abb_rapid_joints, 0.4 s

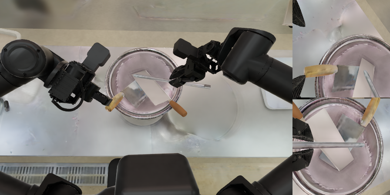R joints 63 -129 -79 -110 -74 57 39, 449 -103 365, 6 46 -89, 98 -21 -4, 17. L joints 44 124 67 -114 173 67 69, 375 193 419, 29 -2 -96, -54 -83 -15, 95. Camera 130 21 1055, 33 -2 -94, 1 -100 3
T_ROB_R: MoveAbsJ [63.0,-129.2,-78.5,-109.9,-73.6,57.0,39.4], vmax, fine, tool0;
T_ROB_R: g_MoveTo 16.9;
T_ROB_L: MoveAbsJ [44.0,124.4,67.2,-114.5,172.7,66.8,69.5], vmax, fine, tool0;
T_ROB_L: g_MoveTo 94.6;

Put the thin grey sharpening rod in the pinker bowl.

T_ROB_R: MoveAbsJ [64.6,-135.9,-77.5,-104.0,-71.7,57.0,38.6], vmax, fine, tool0;
T_ROB_R: g_MoveTo 0.0;
